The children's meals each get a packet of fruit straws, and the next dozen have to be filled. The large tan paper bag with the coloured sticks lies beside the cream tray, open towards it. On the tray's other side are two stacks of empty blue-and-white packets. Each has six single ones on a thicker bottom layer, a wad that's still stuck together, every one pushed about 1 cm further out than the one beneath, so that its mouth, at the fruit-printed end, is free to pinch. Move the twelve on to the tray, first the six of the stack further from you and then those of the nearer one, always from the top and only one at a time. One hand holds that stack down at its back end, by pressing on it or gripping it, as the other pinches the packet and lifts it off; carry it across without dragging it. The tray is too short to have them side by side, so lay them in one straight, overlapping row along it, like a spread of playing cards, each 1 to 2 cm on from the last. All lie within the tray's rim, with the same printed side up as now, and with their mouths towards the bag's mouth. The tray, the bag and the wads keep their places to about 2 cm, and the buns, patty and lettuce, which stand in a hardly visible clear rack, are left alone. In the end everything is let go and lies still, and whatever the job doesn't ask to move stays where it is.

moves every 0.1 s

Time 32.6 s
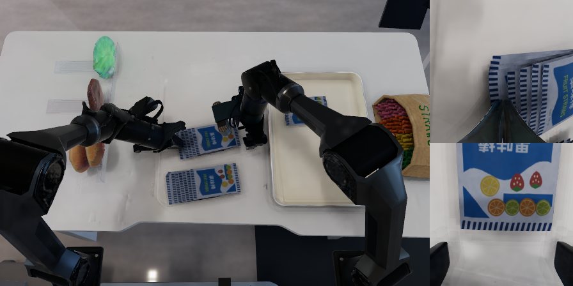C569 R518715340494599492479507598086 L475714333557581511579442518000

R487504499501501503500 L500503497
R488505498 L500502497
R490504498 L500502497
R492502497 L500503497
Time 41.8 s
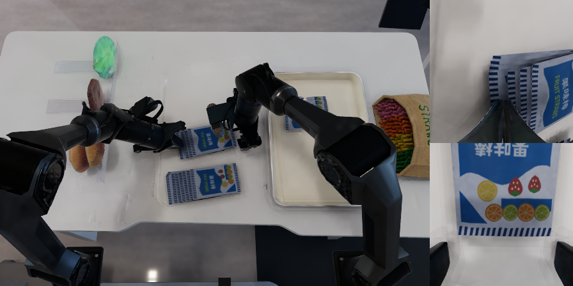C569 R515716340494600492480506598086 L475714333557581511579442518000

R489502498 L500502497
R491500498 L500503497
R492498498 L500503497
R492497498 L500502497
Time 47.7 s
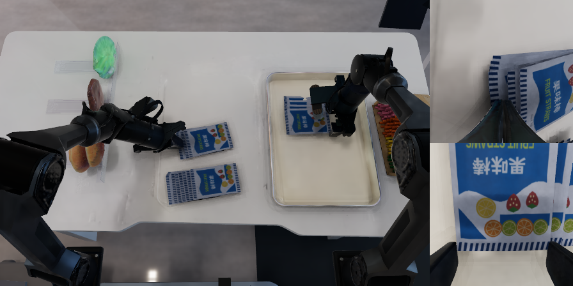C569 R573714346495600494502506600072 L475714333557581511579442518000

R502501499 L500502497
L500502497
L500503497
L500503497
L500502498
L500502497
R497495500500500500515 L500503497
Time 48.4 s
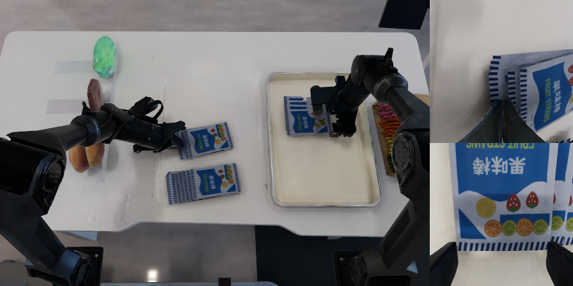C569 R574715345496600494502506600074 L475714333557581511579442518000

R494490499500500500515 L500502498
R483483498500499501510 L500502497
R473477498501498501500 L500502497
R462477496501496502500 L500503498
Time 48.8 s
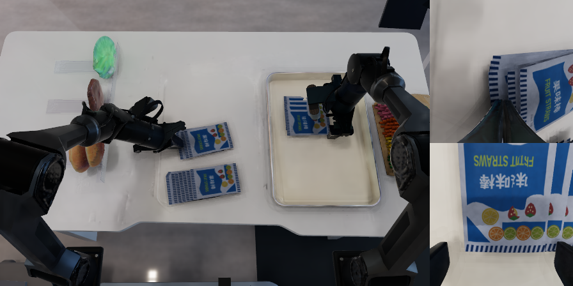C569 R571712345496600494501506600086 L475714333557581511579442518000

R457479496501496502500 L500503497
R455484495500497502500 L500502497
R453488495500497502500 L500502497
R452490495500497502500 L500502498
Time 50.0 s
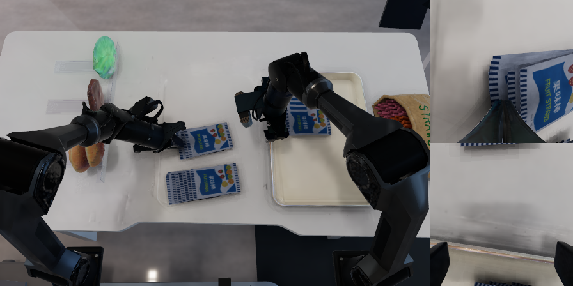C569 R528708342494600495485504599086 L475714333557581511579442518000

R455501492498498502500 L500502497
R460505492498498502500 L500502498
R465508493498498503500 L500503498
R471507494499499502500 L500503497
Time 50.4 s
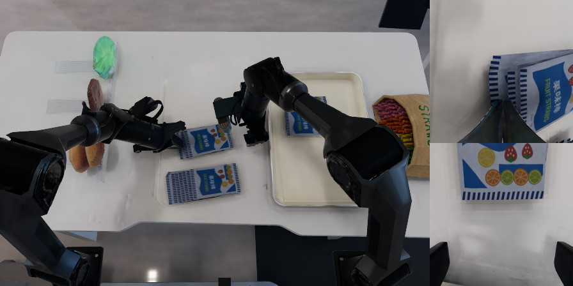C569 R518712340494600493481506598086 L475714333557581511579442518000

R476507496 L500502497
R479505498500500502500 L500502498
R482504499 L500502498
R485503500 L500502497
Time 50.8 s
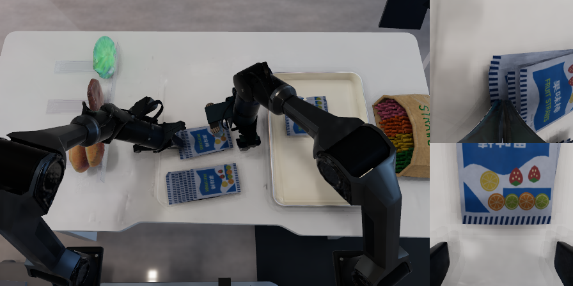C569 R514715339494599491480507598086 L475714333557581511579442518000

R486503500501501503500 L500502498
R486503500501501503500 L500503498
R486503500 L500502497
R487504499 L500502497
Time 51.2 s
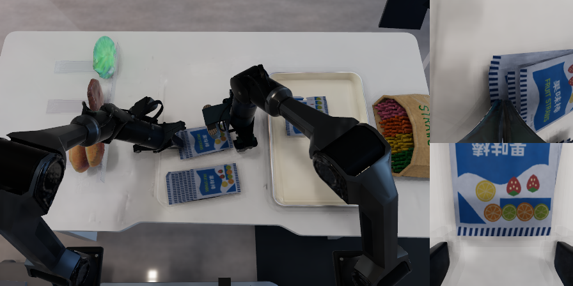C569 R512717339494599492480507598086 L475714333557581511579442518000

R488502499 L500503497
R490499499 L500503497
R491497499 L500502498
R491496499 L500502498
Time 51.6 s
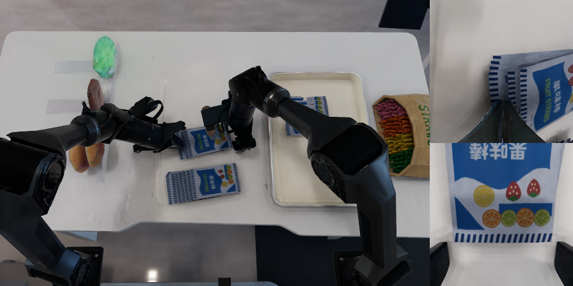C569 R512718339494599492480506598086 L475714333557581511579442518000

R491496499 L500502497
R491496499 L500502497
R492496500 L500503497
R495497500 L500502498
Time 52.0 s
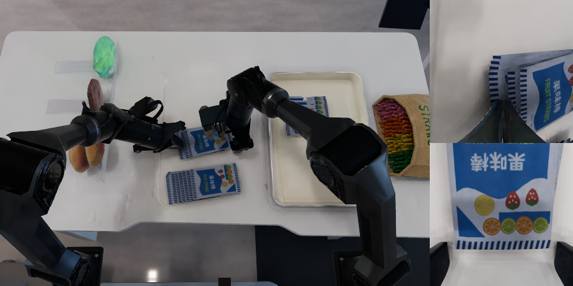C569 R510718339492599492480506598086 L475714333557581511579442518000

R498498501 L500502498
L500502498
L500502498
L500503497
L500502498
R500500500500499500495 L500502498
R500500499500498500495 L500502497
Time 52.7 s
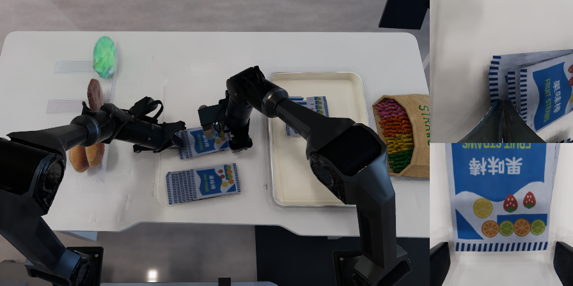C569 R509717339492599492481506598083 L475714333557581511579442518000

R500500500500498500490 L500503497
R500500499500498500490 L500503498
R501500499500499500490 L500502497
R501500499500499500490 L500502497
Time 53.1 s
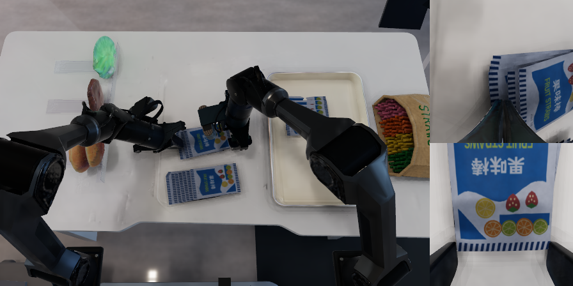C569 R509717339492599492480506598072 L475714333557581511579442518000

R502496499500499500490 L500503497
R503492500500500500495 L500502498
R509482500500501500495 L500503497
R515473501501502499495 L500502497
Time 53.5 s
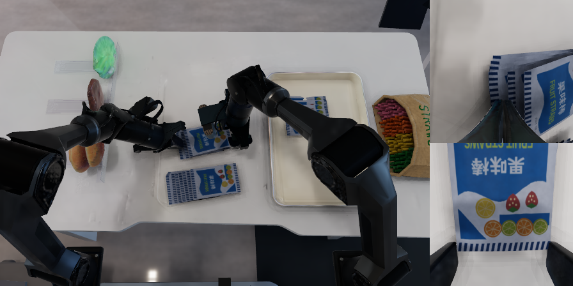C569 R509715339491599493479504598072 L475714333557581511579442518000

R525470501501503499505 L500502497
R535472502501504498500 L500503498
R543481501501505497500 L500503497
R547489500501505497500 L500502497
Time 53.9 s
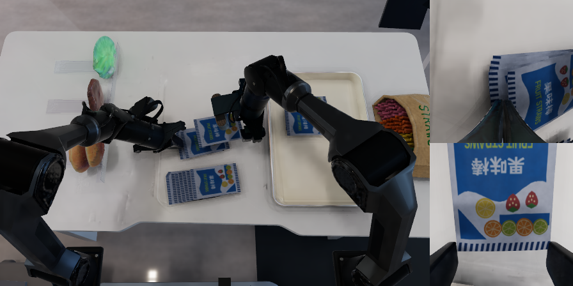C569 R516706340489599496483502599072 L475714333557581511579442518000

R549495500501504496500 L500502498
R549498502502504497500 L500503498
R548500504503504497500 L500502497
R547500505504504498500 L500502497
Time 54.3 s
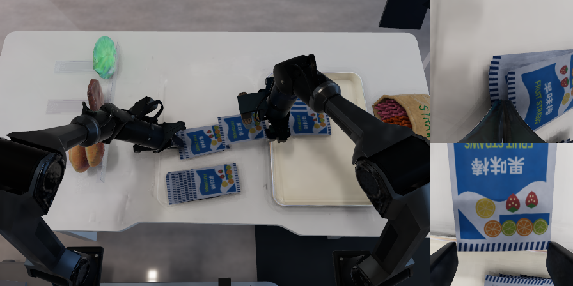C569 R531705340492600497488502599072 L475714333557581511579442518000

R547500505504503498500 L500503497
R547500504504503498500 L500502498
R547500504503504497500 L500502498
R547501503503504497500 L500502497
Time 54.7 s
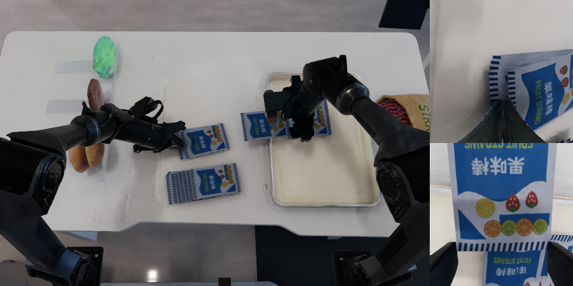C569 R546704341492600501494499600072 L475714333557581511579442518000

R547501503503504497500 L500503497
R547501503503503498500 L500503497
R546501503503503498500 L500502498
R545502502503503498500 L500502498
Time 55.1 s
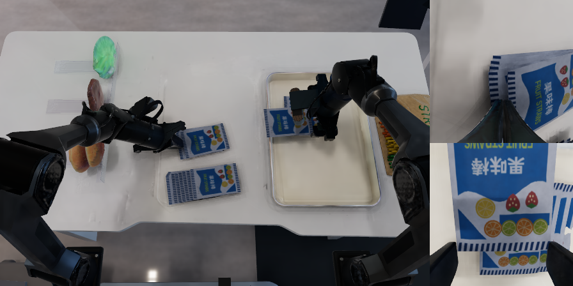C569 R560704342493600504498496600072 L475714333557581511579442518000

R539508501503503498500 L500503497
R533513500502503498500 L500502497
R526514500502503498500 L500502498
R519514499 L500503498
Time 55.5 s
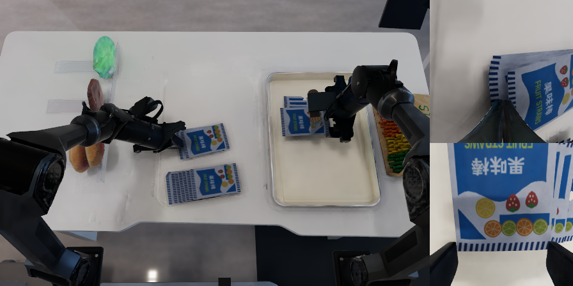C569 R569707343494600508502492600072 L475714333557581511579442518000

R514515499 L500503497
R511515498 L500502497
R509515497 L500502498
R508514497 L500502498
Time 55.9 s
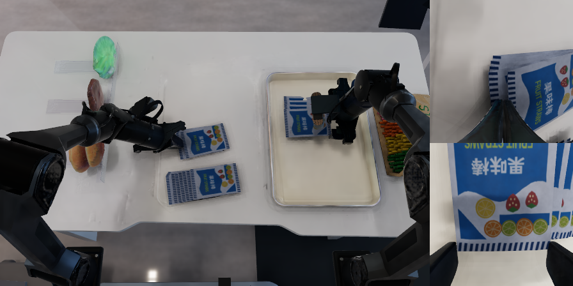C569 R572710343495599509502491600072 L475714333557581511579442518000

R507514497 L500502498
R506514497 L500502498
R506514496 L500503497
R505511496 L500502497
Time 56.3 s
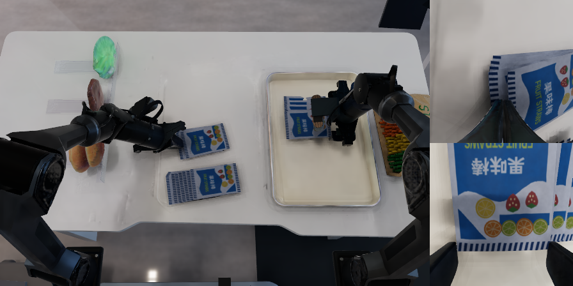C569 R572713343495599509501491600072 L475714333557581511579442518000

R505508496 L500502498
R504505496 L500503497
R504505496 L500502497
R504505496 L500502498
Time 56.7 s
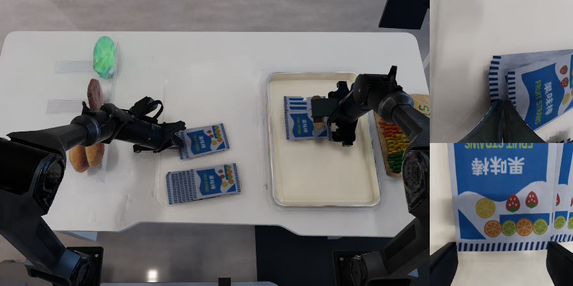C569 R573714343495600509501491600072 L475714333557581511579442518000

R504505496 L500503498
R503504496 L500502497
R502502498 L500502497
L500503498
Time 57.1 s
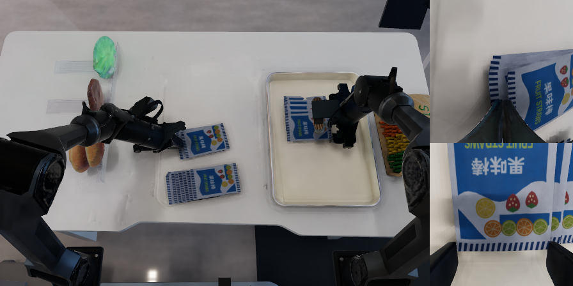C569 R573715342495600508502493600072 L475714333557581511579442518000

L500503497
L500502498
L500502498
L500502498
R497495500500500500515 L500503497
R494490499500500500515 L500503498
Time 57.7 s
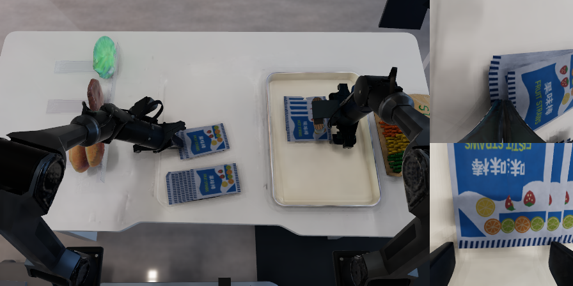C569 R573715342495600508502493600080 L475714333557581511579442518000

R483483498499498500510 L500502498
R472476499499497500500 L500502497
R461476498498496501500 L500502497
R457480497498496501500 L500502498
